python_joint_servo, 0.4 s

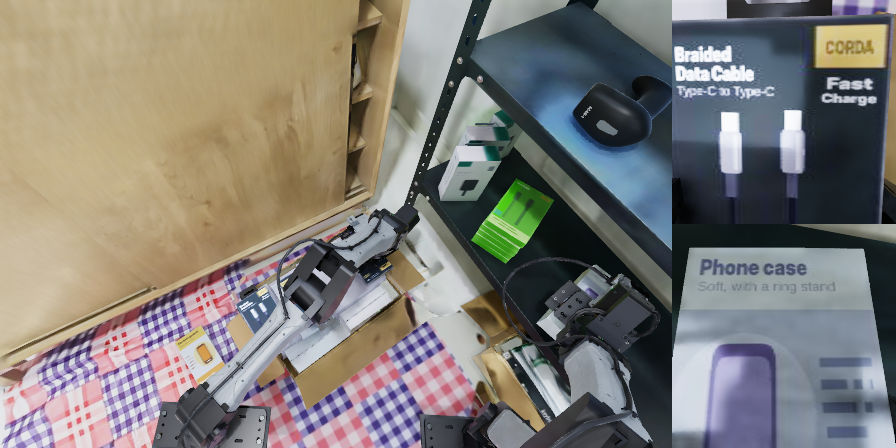R joints -42 71 28 0 5 2, 238 -482 478, 49 -55 -68, -72 -69 4, 96. L joints -39 172 142 -58 -17 -75, 444 -50 248, 22 20 -96, 59 -81 -4, 87. Camera -8 31 1226, 49 1 -87, 4 -100 2
right.servo_j([-0.729, 1.238, 0.489, 0.004, 0.082, 0.027])
right.gripper.move(0.096)
left.servo_j([-0.687, 3.000, 2.475, -1.005, -0.294, -1.308])
left.gripper.move(0.087)

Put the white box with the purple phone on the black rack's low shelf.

right.servo_j([-0.832, 1.385, 0.596, 0.044, 0.044, -0.025])
right.gripper.move(0.074)
left.servo_j([-0.696, 3.042, 2.509, -1.023, -0.317, -1.318])
left.gripper.move(0.061)
